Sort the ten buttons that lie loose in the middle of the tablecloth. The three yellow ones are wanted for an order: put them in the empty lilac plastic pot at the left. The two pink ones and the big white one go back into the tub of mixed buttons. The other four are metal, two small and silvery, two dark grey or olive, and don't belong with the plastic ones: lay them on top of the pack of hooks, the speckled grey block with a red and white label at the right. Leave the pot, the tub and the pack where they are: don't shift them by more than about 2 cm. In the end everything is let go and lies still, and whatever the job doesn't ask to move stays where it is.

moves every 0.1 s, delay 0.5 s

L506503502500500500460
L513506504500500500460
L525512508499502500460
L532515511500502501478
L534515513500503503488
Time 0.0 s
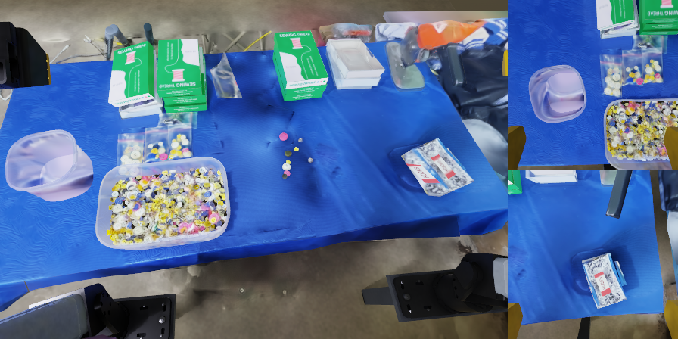C565 R601568324496590544600501507093 L421567311494588547600502509093

L533514514500503504500
L530511514501502504500
L529514516500503504500
L530519517497504504500
L530520517497505504500
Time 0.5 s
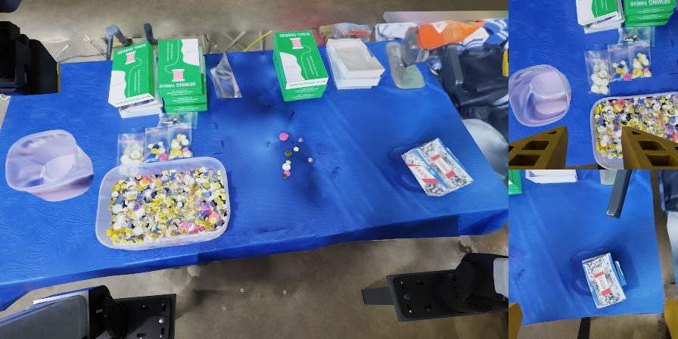C565 R601568324496590544600501507093 L433573314499590543600501501032

L531520517496507505500
L532520516497508505500
L532519516497508505500
L533518517497509504500
L534517518497510504500
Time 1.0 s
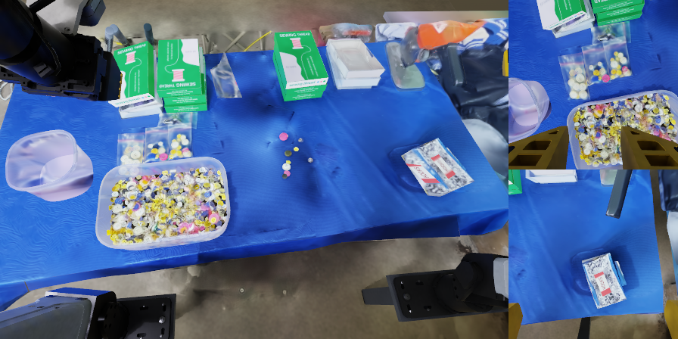C565 R601568324496590544600501507093 L448579318500591541599504490032

L534514518498511503500
L536511519499512503500
L536511519499514503500
L536511518499515503500
L537514517498515502500
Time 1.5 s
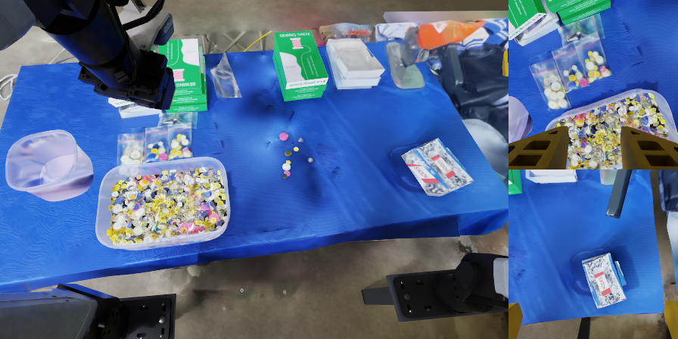C565 R601568324496590544600501507093 L462588322502595532596507474032

L539515516497516502500
L539514515497516501500
L541515515497517501500
L541516513496517500500
L541516512496517500500
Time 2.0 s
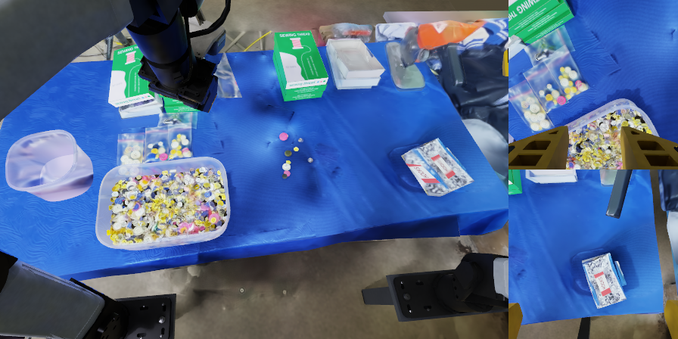C565 R601568324496590544600501507093 L476595328503596527591508459032

L540519510496517499500
L540520508496517499500
L539521507496516499500
L539523508497515499500
L539525507497515499500
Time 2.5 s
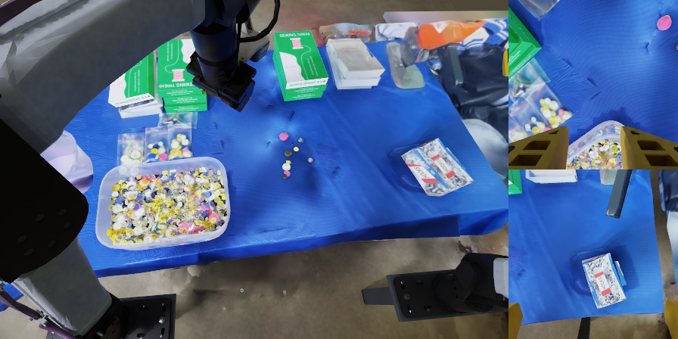C565 R601568324496590544600501507093 L491602336506597523582508443032

L537526507497514498500
L536530508497513498500
L534532507497512499500
L531533506497511499500
L523525503497509499500
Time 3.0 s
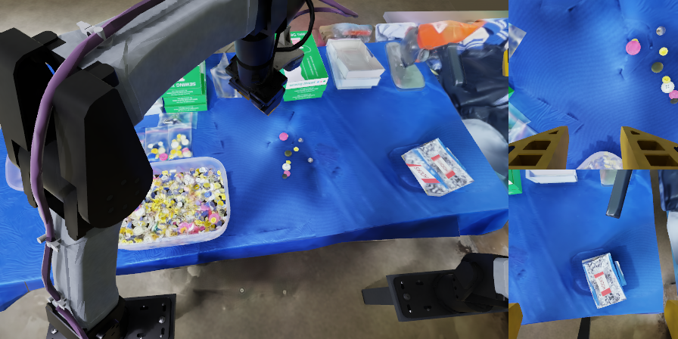C565 R601568324496590544600501507093 L505610340510598519571506430032

L517522500497506499500
L513519500498504500500
L512520500498504500500
L512521500498504500500
L510519499497503500500
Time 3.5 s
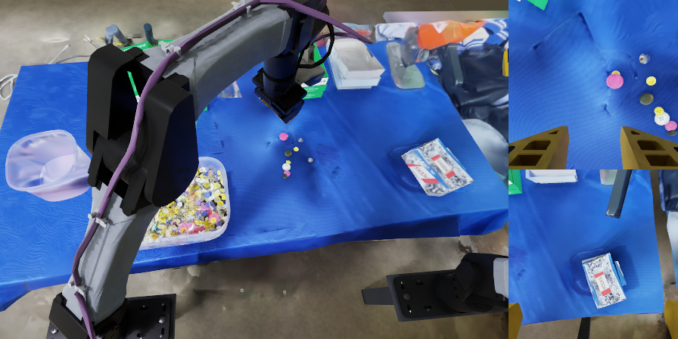C565 R601568324496590544600501507093 L516622343512598514562503422032

L509514499498503500500
L508512498498503500500
L508512498498503499500
L507514497498503500500
L507517497498503500500
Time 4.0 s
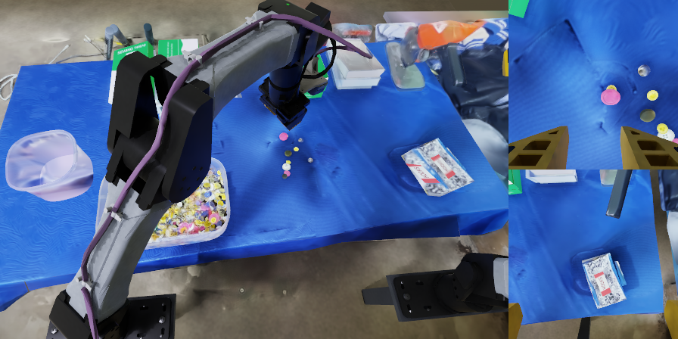C565 R601568324496590544600501507093 L518628344512599512561503421032

L506517496498503500500
L505516494497503501500
L503516493496503501500
L503514492496503501500
L503514492496503501500
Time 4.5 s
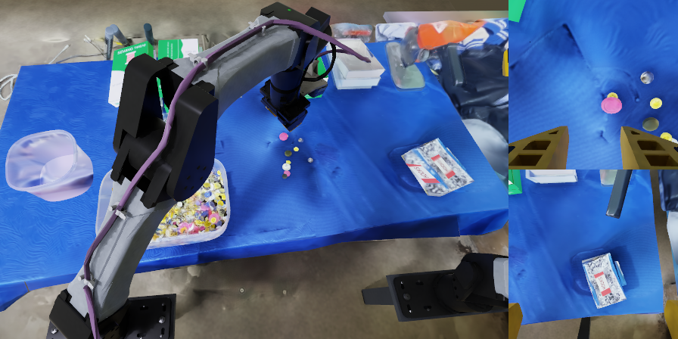C565 R601568324496590544600501507093 L519629345512598513561503421032

L503514492496503501500
L502514493496502502500
L501510494497502501500
L500504496
L499498499
L500496500
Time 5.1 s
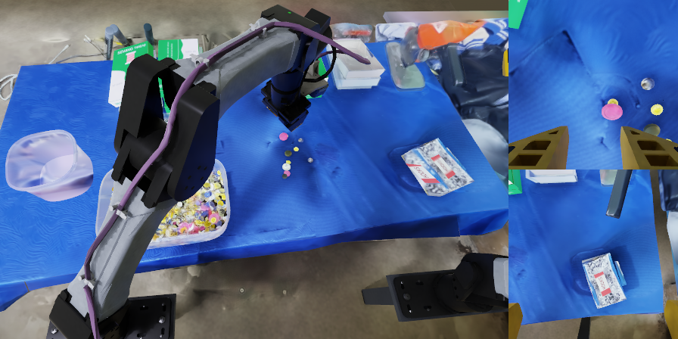C565 R601568324496590544600501507093 L520631345513598513560502420032

L499496501
L499496501
L499496501
L499496501
L499496501
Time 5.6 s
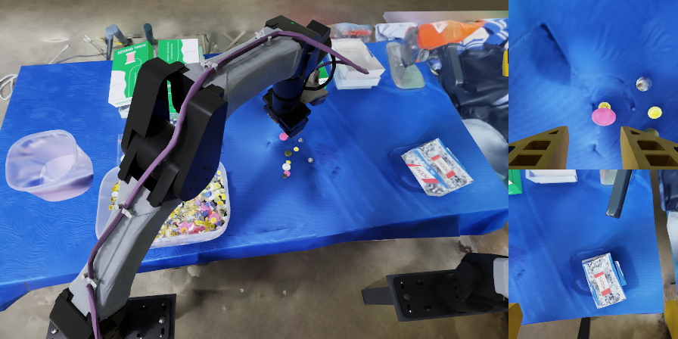C565 R601568324496590544600501507093 L521635343512599510559501419032

L499496501
L499496501
L500496501
L501501497500499501500
L503505494499499501500
L503508493498499502500
L503511492498499503500
L502515493498499502500
L501518495498499502500
L499519496498498502500
L501516499
L501516499
L501516499
L501516499
L502514500
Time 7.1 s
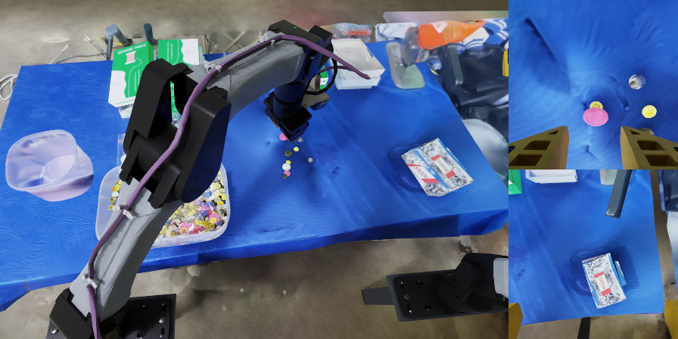C565 R601568324496590544600501507093 L521636341511599508558500418032

L502514500
L501515499
L500517499
L500517498
L501516499
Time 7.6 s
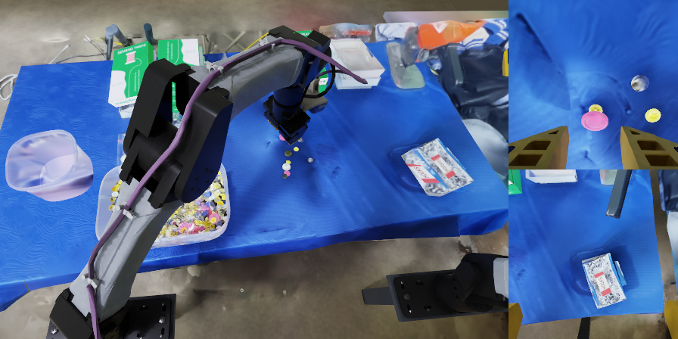C565 R601568324496590544600501507093 L521638341511599508558500418032

L501515499
L501513499
L501513499
L501514498
L500513498
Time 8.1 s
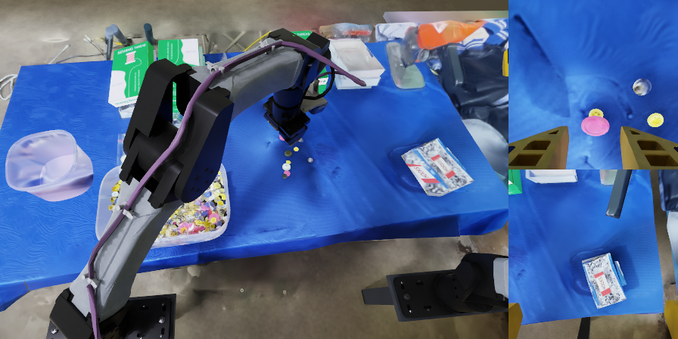C565 R601568324496590544600501507093 L521640341511599508558500418032

L500511498
L500507499
L500504500
L500504500
L500504500
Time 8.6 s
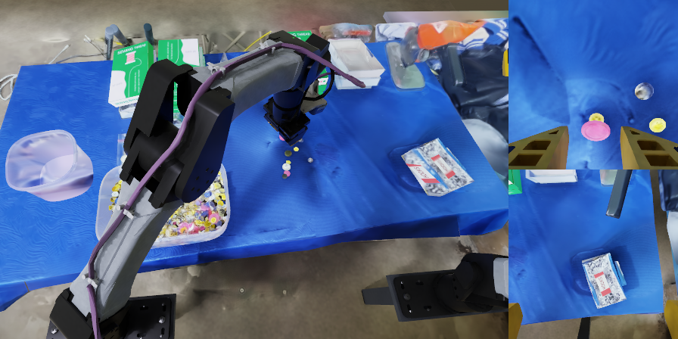C565 R601568324496590544600501507093 L521641342511599508559500419032

L500504500
L500504500
L500504500
L500504500
L500504500
L500503500
L500503499
L500502500499501501480
L500501500499501501480
L499501499499500501490
L497501498499500501493
L497501498499500501493
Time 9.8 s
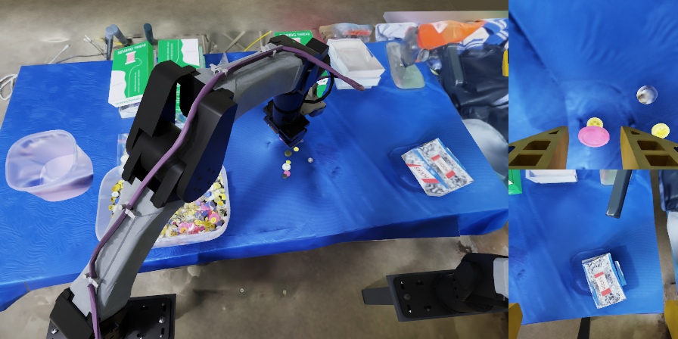C565 R601568324496590544600501507093 L521642341511599508559500419032

L497501497499500501493
L497501497
L497501497
L497501497
L497501497
L497501497
L497501497
L497501497
L497501497
L497501497
R494504499500500500460 L497494497
R487507498500500500460 L497487497500500500490
R476514497499502501460 L497472497501498499490
R469516496500505501468 L496458497502495498490
R466515495500509502479 L489450491501492499490
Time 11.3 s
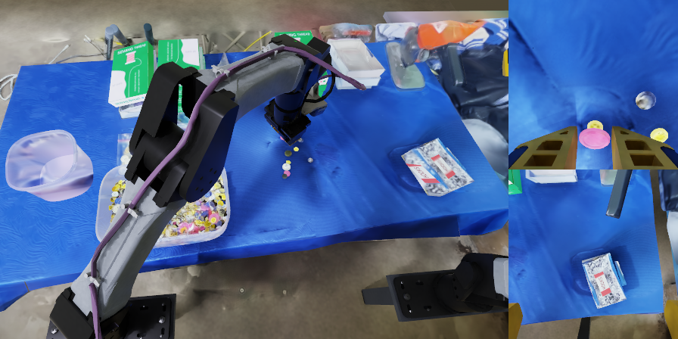C565 R601568324496590544600501507093 L522642342511599508559500419019

R467514496500512502495 L483443486500491499490
R473512498500513502500 L481439485501491498490
R473514498499515502500 L476437483501490498490
R472516498498516503500 L472441482501488499490
R473517498498516503500 L472448482500488500490
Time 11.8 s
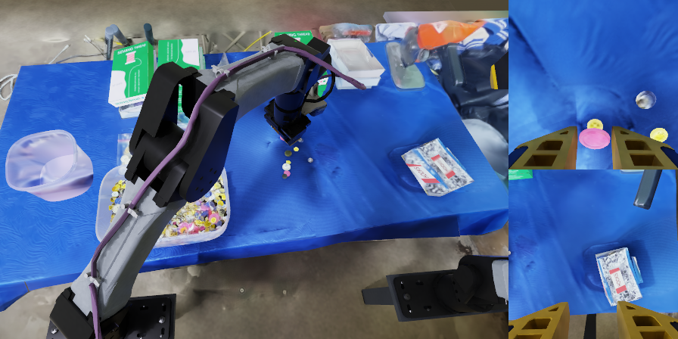C565 R590576322493592538599503511022 L521642341510599507561499421019

R472520499496517503500 L469454480500487500490
R471523500495518502500 L465457480500486500490
R472522501494517502500 L465458482501486500490
R471523500494517502500 L466457484503485499490
R470523499494518502500 L466458483504485499490
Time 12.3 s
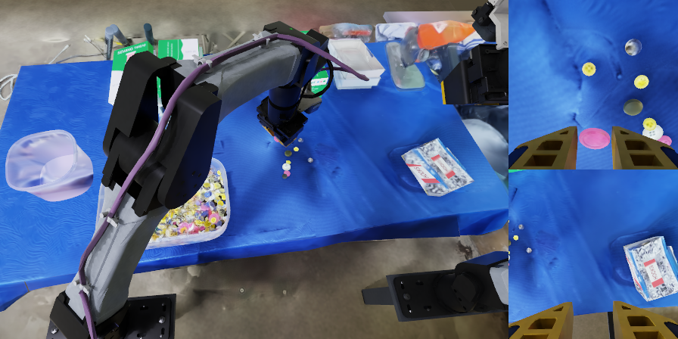C565 R575582319493594534600506502022 L515633334507600504569498428019

R471521498494517501500 L467461484504486499490
R471523498494518501500 L468463486505485498490
R470523498493518501500 L467465486505485498490
R471519499495517501500 L469467487506486498490
R468518499495517501500 L470467488507486498490
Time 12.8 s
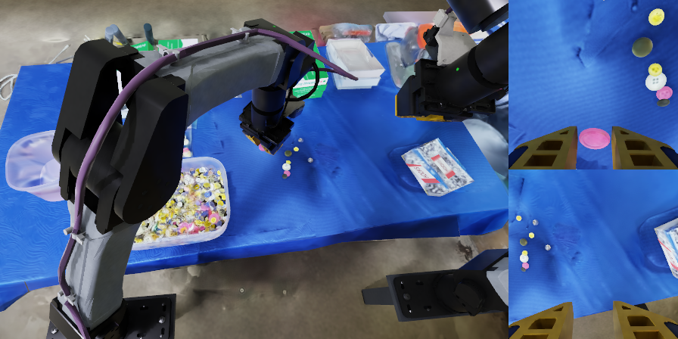C565 R562590318494596526599509488022 L505629324503600498579497438019

R465516500495517502500 L470468488507485498490
R466515500495516502500 L471470489507486498490
R466518498494515502500 L470473488507487498490
R465521496493515502500 L469476487507487498490
R467520495494514502500 L471477487507488498490
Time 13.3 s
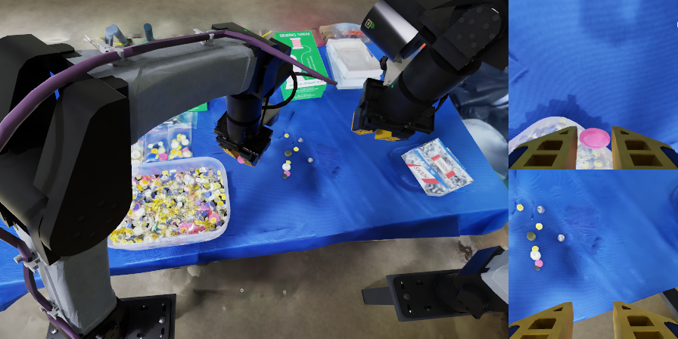C565 R549601316498599516596506473022 L494626316500600496587498451019

R467523495494514502500 L471481488508489498490
R468526495494514501500 L471484488508489498490
R470525496494513501500 L472487488507490499490
R472529496494512501500 L477494492508492499490
R475531496495511501500 L482500497508494498490
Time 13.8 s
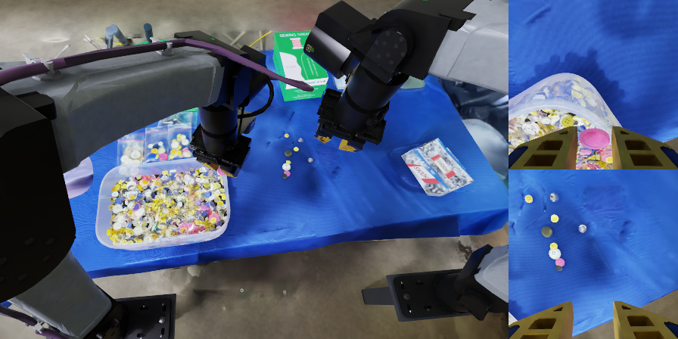C565 R535609316499600509591505459022 L483625308499600494593499464019

R477530496495510501500 L485504499508495498490
R483521497496508501500 L490497504509495497490
R489519497497506500500 L494492508510496497490
R492518498498504500500 L497489510510497497490
R494520497498503499500 L496489509509498497490
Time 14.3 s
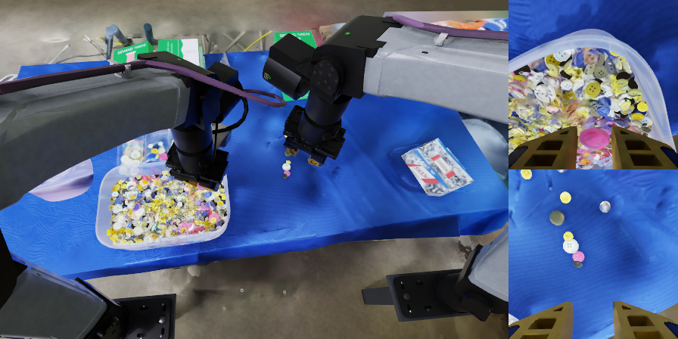C565 R525621315499600503586502448022 L475628300498600493596500472019

R497522494497503498500 L495489507508498497490
R500522492497503497500 L495489506508498498490
R502519492496502497500 L495489506507498498490
R503518492497502497500 L495489506507498498490
R504517493497502497500 L495489506507498498490
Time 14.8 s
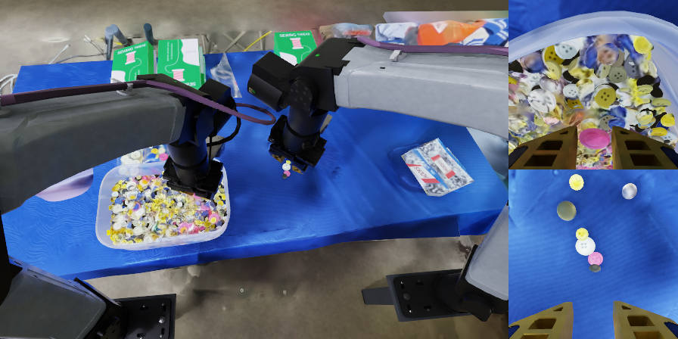C565 R520627315497600502583503444022 L473633300498600494597500474019

R505519492496502497500 L495489505507498498490
R504518492496502497500 L494489505506498499490
R504517492496502496500 L494488505506498499490
R505514492496502496500 L495489506506498499490
R505511492496502496500 L497489504505499499490
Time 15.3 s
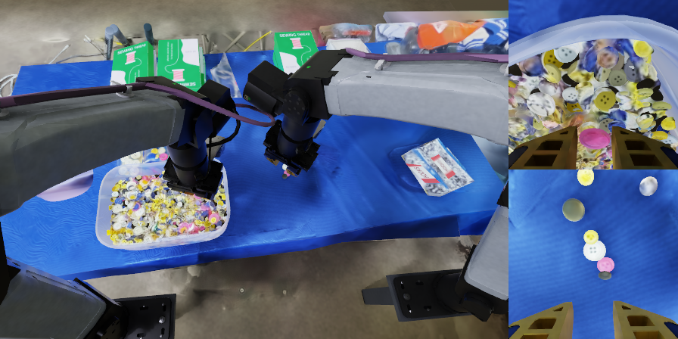C565 R519632316496600503582505444022 L473633300499600495597500474019

R506510492496502496500 L499491502503499499490
R506509491496502496500 L500495501
R506509491496502496500
R506509492497501496500
R505506493497501497500
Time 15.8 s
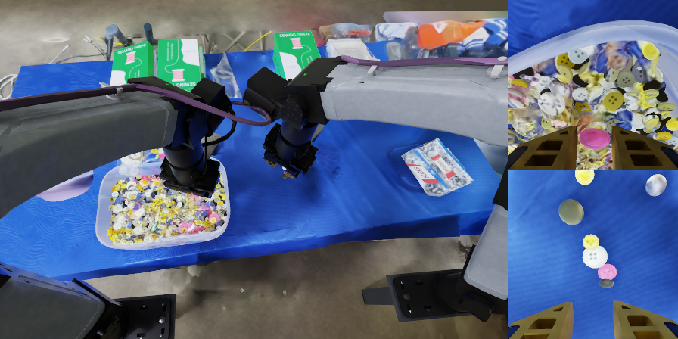C565 R518634316496600502582505443022 L472632301500600499597500476019

R504503495
R503500497
R503500497
R503499498
R502499499
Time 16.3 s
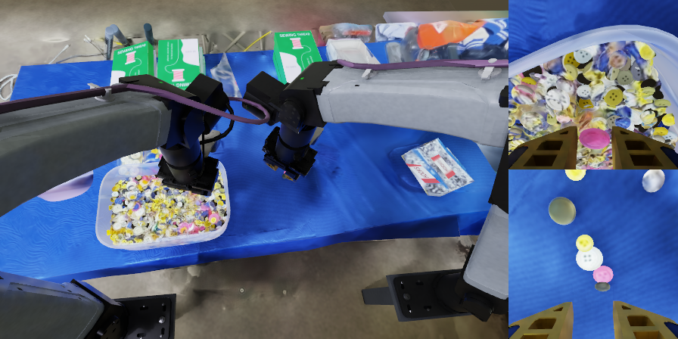C565 R519636314498600501582502442022 L472631301500600501597500476019

hold
hold
hold
hold
hold
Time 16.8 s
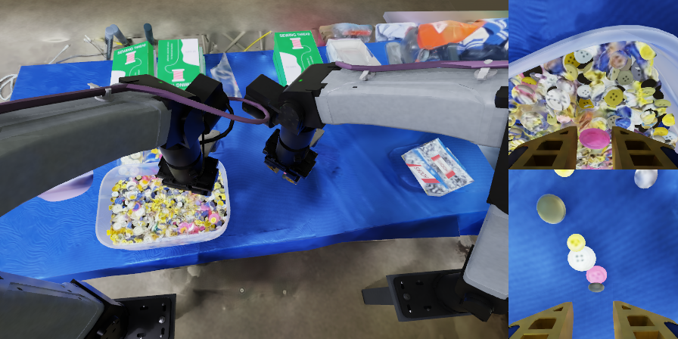C565 R519637314499600499581501442022 L472631301500600501597500476019

hold
hold
R500503501 L500501500500501500514
R500506501 L500501500500500500509
R500509501 L500501500500500500505
